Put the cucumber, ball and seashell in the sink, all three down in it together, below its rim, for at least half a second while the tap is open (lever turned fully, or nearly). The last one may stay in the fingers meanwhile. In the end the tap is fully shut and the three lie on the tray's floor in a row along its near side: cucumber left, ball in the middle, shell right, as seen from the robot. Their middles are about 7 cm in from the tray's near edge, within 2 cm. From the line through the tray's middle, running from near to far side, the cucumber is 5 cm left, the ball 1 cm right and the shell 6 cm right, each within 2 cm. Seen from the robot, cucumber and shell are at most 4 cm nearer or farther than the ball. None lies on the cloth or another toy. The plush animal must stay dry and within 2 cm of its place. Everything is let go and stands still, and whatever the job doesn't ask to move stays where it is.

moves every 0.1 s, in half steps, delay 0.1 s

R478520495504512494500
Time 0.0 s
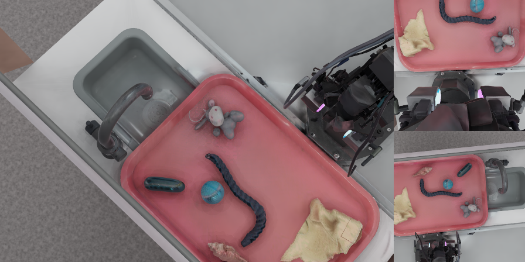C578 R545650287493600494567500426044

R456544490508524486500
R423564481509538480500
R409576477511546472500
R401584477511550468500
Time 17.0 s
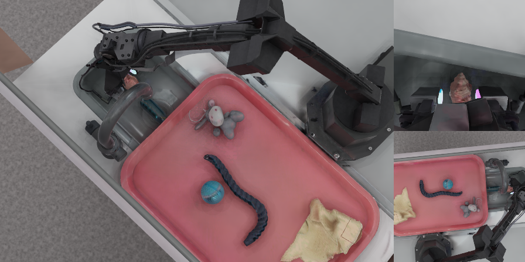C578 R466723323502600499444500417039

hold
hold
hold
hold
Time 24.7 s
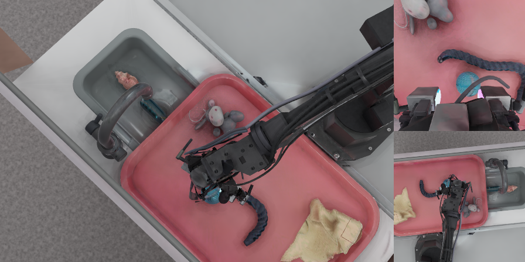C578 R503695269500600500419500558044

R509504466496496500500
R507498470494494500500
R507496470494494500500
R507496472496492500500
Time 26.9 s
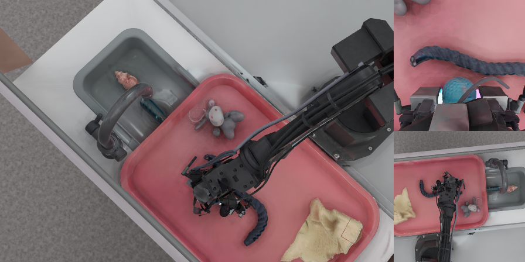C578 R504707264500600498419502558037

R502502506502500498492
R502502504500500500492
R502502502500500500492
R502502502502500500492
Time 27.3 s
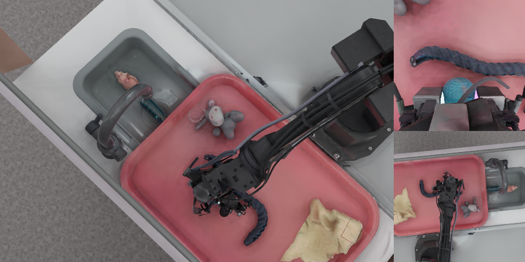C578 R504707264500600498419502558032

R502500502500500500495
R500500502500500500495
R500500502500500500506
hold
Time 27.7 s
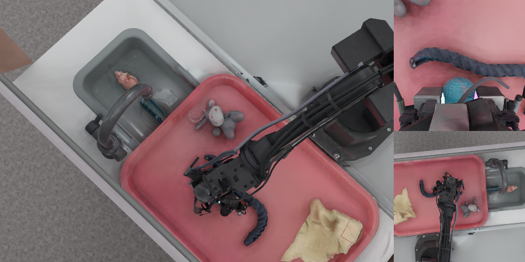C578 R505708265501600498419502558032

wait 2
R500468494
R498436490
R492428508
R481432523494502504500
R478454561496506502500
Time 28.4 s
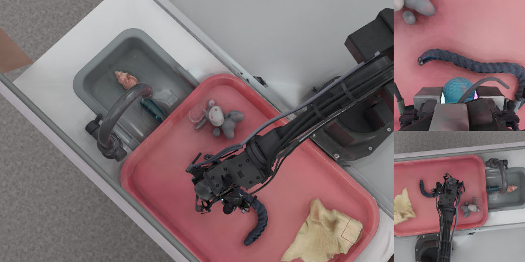C578 R506700266503600499418503557032

R473470593498508500500
R464484613500510500500
R456490622498510500500
R456494628498510500500
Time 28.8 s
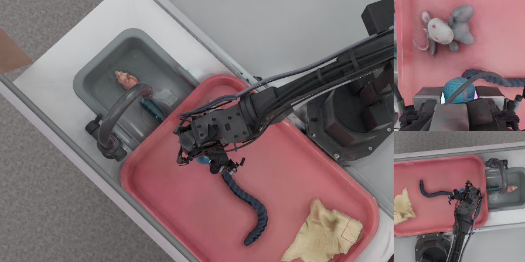C578 R500695284502600498419503559032

R456494630498512502500
R458498628498512500500
R460500629500512500500
R458498622498510500500
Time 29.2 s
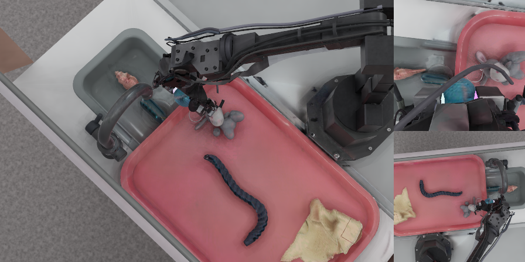C578 R492694309501600498422502563032

R460498611498510500500
R461498573498510500500
R463500539500508500500
R464504495
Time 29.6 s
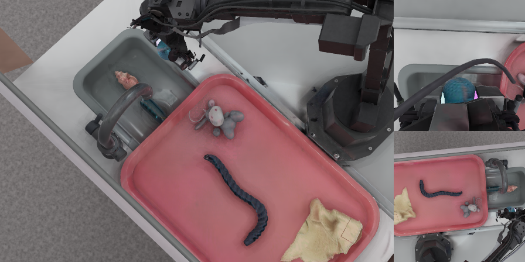C578 R484694328501600498427502568032

R463506465500502502500
R472538455500502500500
R481568461500502500500
R491586478500504498500
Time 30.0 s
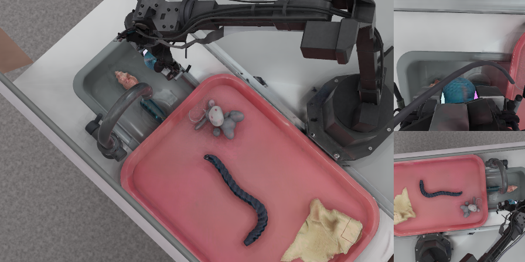C578 R478699323500600498428501569032

R500590490
R502578496
R502566498500502500500
R500554500
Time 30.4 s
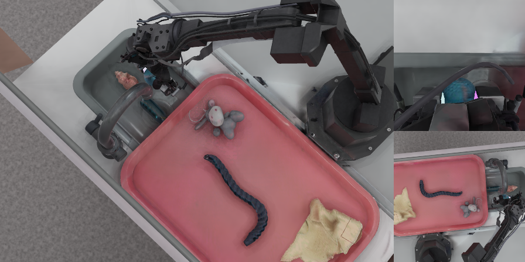C578 R477714321500600498429502570032

R500546502
R500528500
R500510502
hold
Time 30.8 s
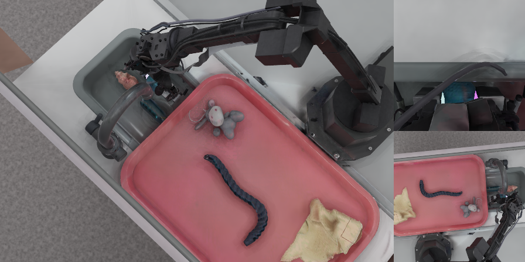C578 R478722321500600498429502571032

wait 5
R496464500
R494430502
R498392504500498500500
R494368504500494504500
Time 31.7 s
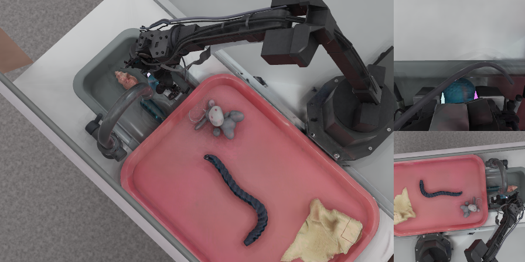C578 R479716321503600497429504571032

R503382516500486506500
R515406529500480504500
R534448543500484502500
R544476553500490502500
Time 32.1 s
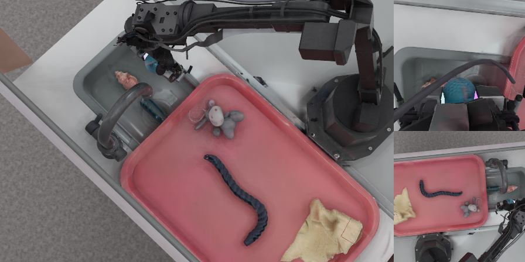C578 R480697324501600498422502563032

R561490528500488502500
R580498501500484500500
R595492461500478502500
R604492434500474502500
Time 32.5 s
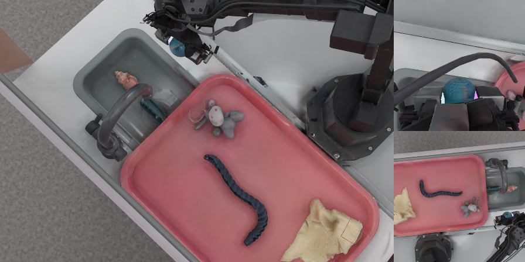C578 R493695328501600498417502556032

R607492416502474502500
R605494408502476502500
R599494401500476500500
R592492395500474498500
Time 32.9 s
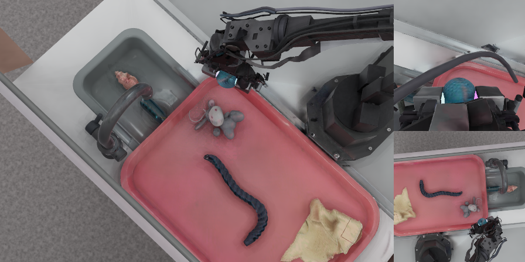C578 R514695311502600498409502542032

R578492387502472498500
R566492382502472500500
R550494396502472500500
R539496413502474498500
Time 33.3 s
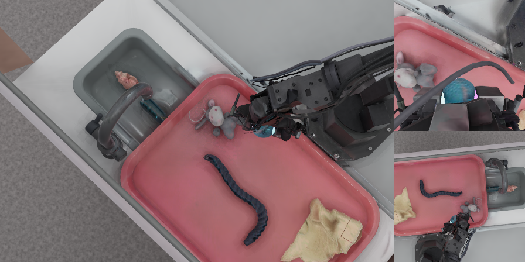C578 R528694289501600498404502529032

R524518447502482498500
R515538473500486500500
R506552492
R506560504
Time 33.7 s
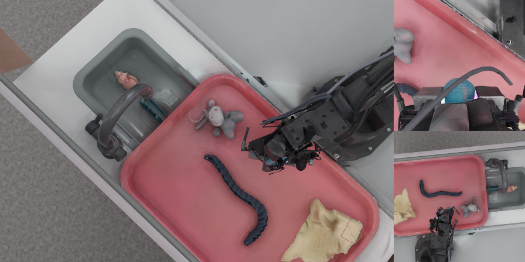C578 R532698279500600497402501519032

R506552504
R508542506
R504522504502500498514
R504510504502500498513
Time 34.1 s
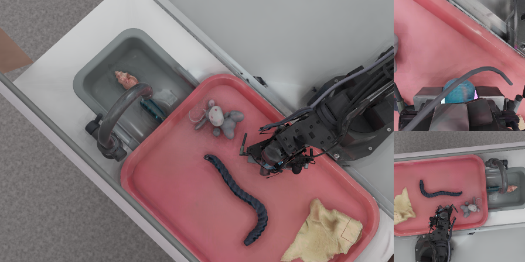C578 R532707279501600498402501518034

R502502502502500500508
hold
hold
R504502504
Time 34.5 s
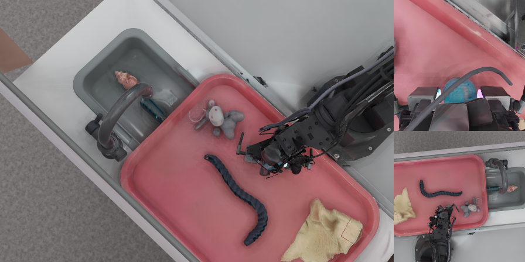C578 R532707279501600498402501519043

hold
hold
hold
hold
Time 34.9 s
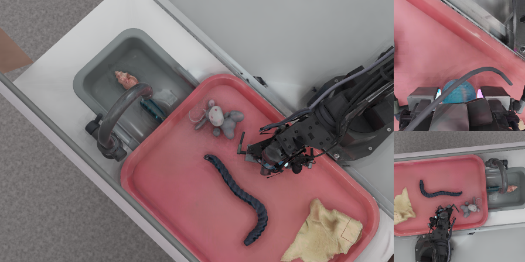C578 R532707279501600499402501519043

hold
R498474496
R498448492498500500500
R496428494496498502500
R490420494494496506500
R481430517494490506500
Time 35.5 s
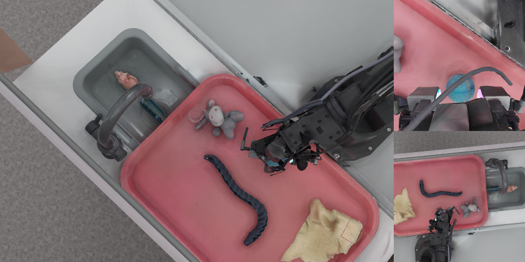C578 R533699280503600500402503518043

R473442535494484506500
R454464568492482510500
R437480590490476512500
R432490610490482510500
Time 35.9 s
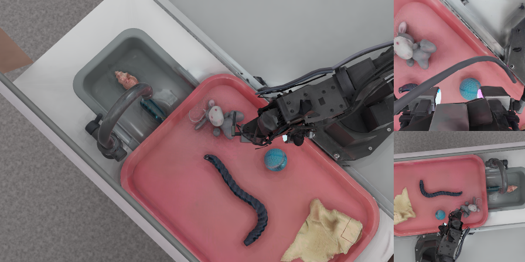C578 R528690289499600497400499499043

R428492617492484512500
R436498618492484506500
R438498616490482504500
R434500612490480504500
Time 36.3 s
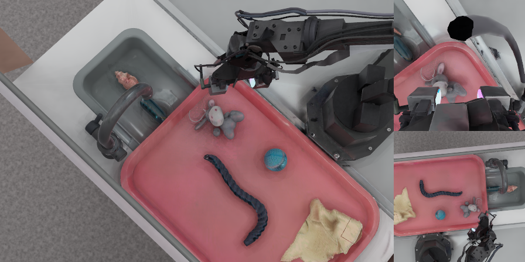C578 R515689311493599492402492480043

R430500607490478504500
R422500571488476504500
R415500537488474504500
R404502493490472504500
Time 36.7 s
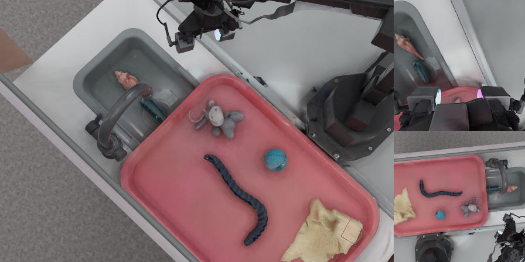C578 R501689329492599485407487465043

R395500460490470504500
R387500430488468504500
R387500420488470504500
R405516429490470504500
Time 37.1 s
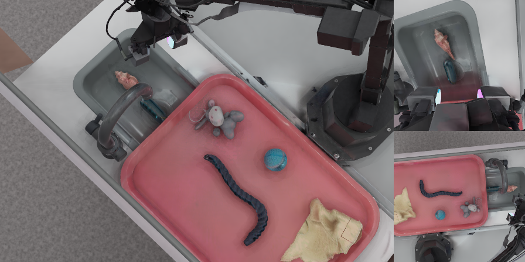C578 R481689323492597478416481448043

R422530439490468504500
R451556462490472502500
R469572479492478504500
R491572482494488500500
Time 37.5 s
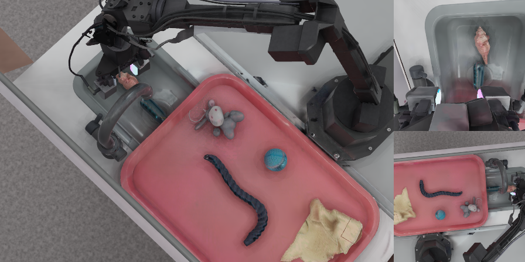C578 R468697313495596471429476434043

R505566482496496498500
R509552478
R509544478
R503524484
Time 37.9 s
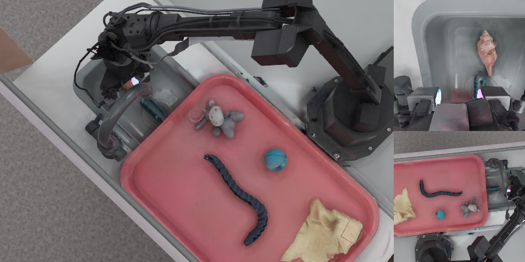C578 R468708311495595470431475432043

R502508490
R498500496
R498498496
R498498496
R498498496
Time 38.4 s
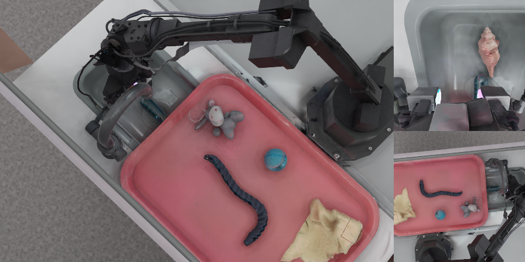C578 R468710310496595470431475432043

R498498496
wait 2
R494490492
R488478488502498498500
R483474485
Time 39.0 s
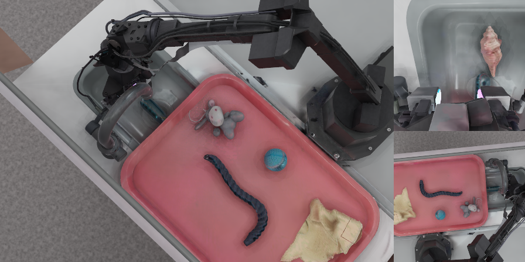C578 R468710309496595469431475432043

R479474483
R481482483
R483486481
R483492483
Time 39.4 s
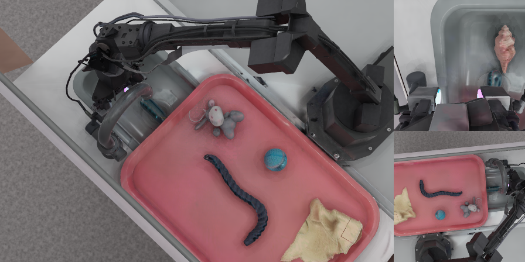C578 R464706306496595469432474432043

R483496483
R490498488
R494498492
R496496492
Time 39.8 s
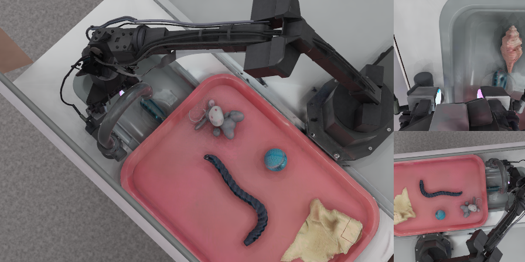C578 R463705305497595469432476431043

R496496492
R498498492
R498498494
R498498494
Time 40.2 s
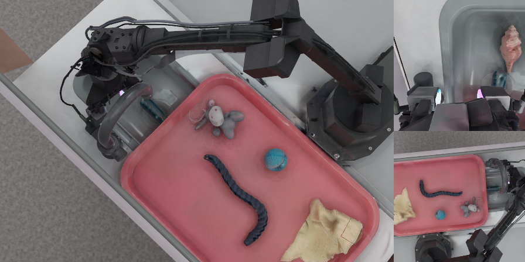C578 R463705305498595469431476431043

R498498496
R498498494
R498498496
hold
R513492516
R527484533
R523476535504500500500
R511462540508504502500
R510470560514502498500
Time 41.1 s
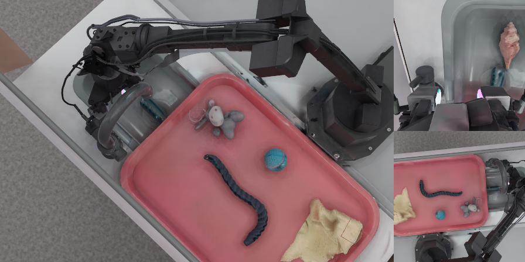C578 R464702305497595470433476430043

R515482578518498493500
R509506586520498495500
R507526586520502497500
R512556566522500495500
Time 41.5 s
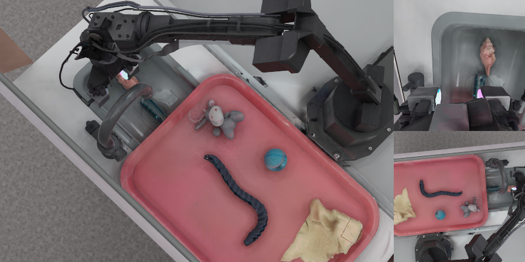C578 R464699314498598482435485426043

R520586545526496491500
R519580531522496491500
R519568523516498491500
R515538518508500494500
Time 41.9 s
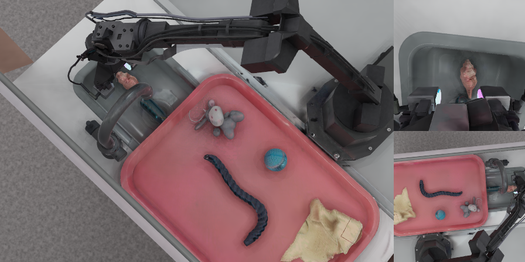C578 R464711321499600497437497422043

R515516518502502494500
R515508522502504496500
R515508522
R515506522
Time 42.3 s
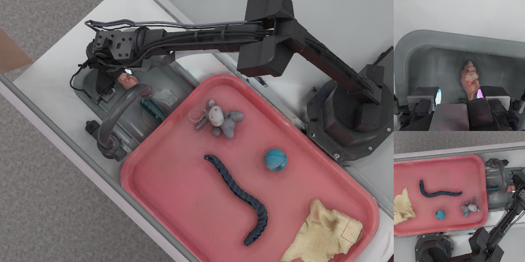C578 R464714320500600499438499421043

R515506522
R509504516
R504502512
R504500510
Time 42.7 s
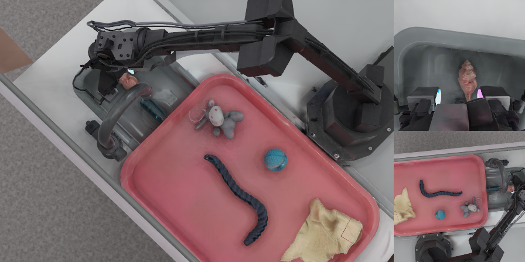C578 R465714320501600500438501421043

R504500504
hold
hold
hold
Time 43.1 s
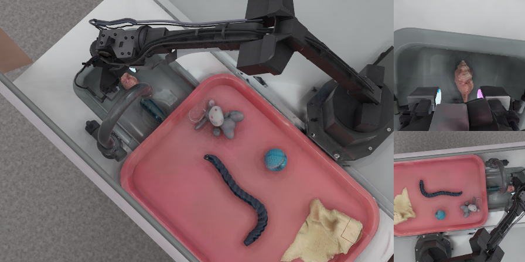C578 R466715321502600500438501422043

hold
R500516504
R500534508498498500500
R502538506
R506542504
R504536500
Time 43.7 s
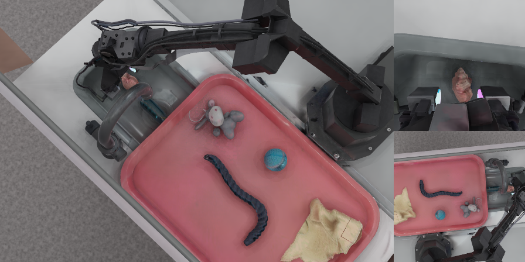C578 R465719323500600500437500422043

R502534498
R502522496500500498494
R502510496500500498494
R500502498500500500488
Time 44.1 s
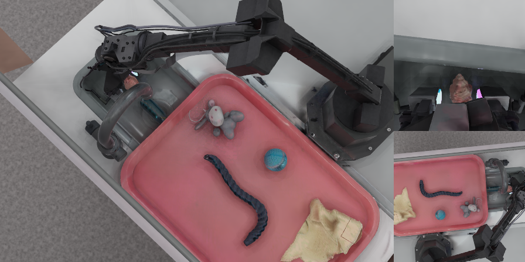C578 R466724323501600500437501422040

R500502498500500500488
R498502498500500500488
R498502498500498500488
R500502498500498500488
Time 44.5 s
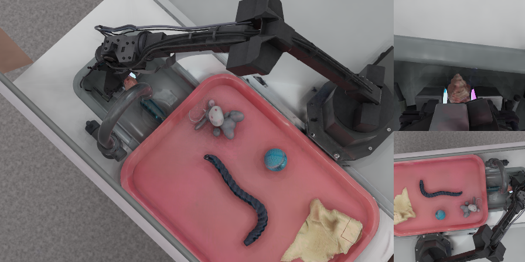C578 R466724323501600500437501422028

R500502498500500500494
R500502500500500500494
R500502498500500500494
R500502500500500500504
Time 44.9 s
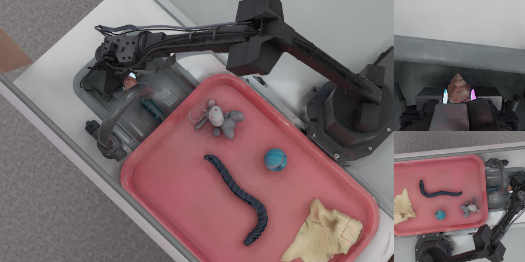C578 R466724323501600500437501422028

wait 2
R502464500
R504428500498500498500
R502386500498498498500
R494352502500496506500
R514370510498490506500
R535396515498488502500
